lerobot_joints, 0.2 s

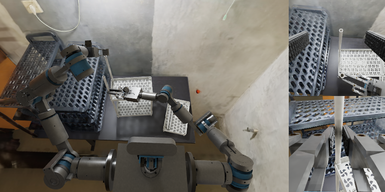R joints -42 99 48 -85 54 53 -19, 472 261 411, 28 92 -27, 96 -29 0, 14. L joints -46 70 -15 -79 -87 109 -63, 536 288 676, 70 7 -71, 10 -100 0, 92. Camera -105 6 1318, 52 3 -86, 3 -100 -2
{"right_j1.pos": -41.6, "right_j2.pos": 98.5, "right_j3.pos": 47.9, "right_j4.pos": -85.0, "right_j5.pos": 53.9, "right_j6.pos": 52.9, "right_j7.pos": -19.3, "right_grip.pos": 15, "left_j1.pos": -45.8, "left_j2.pos": 70.0, "left_j3.pos": -14.5, "left_j4.pos": -79.5, "left_j5.pos": -86.7, "left_j6.pos": 108.8, "left_j7.pos": -63.1, "left_grip.pos": 98}

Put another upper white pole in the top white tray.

{"right_j1.pos": -41.6, "right_j2.pos": 98.5, "right_j3.pos": 47.8, "right_j4.pos": -85.0, "right_j5.pos": 53.9, "right_j6.pos": 52.9, "right_j7.pos": -19.3, "right_grip.pos": 0, "left_j1.pos": -45.8, "left_j2.pos": 70.0, "left_j3.pos": -14.5, "left_j4.pos": -79.5, "left_j5.pos": -86.7, "left_j6.pos": 108.8, "left_j7.pos": -63.1, "left_grip.pos": 100}
